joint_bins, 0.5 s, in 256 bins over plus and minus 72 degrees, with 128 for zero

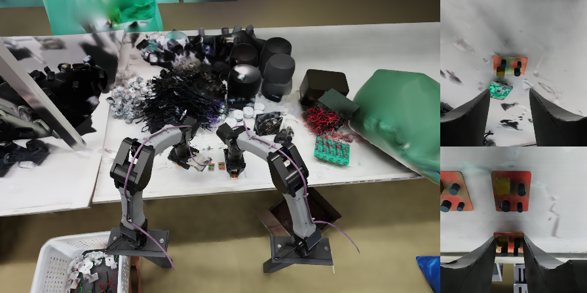R joints 39 128 97 -58 0 31, 300 -48 22, 2 1 -100, 13 -99 -1, 30. L joints -23 112 78 -56 0 93, 345 202 48, 1 0 -100, -90 44 -1, 45. Camera -173 14 1003, 53 0 -85, 4 -100 2

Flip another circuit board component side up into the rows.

128 128 128 128 128 128 31 128 128 128 128 128 128 131
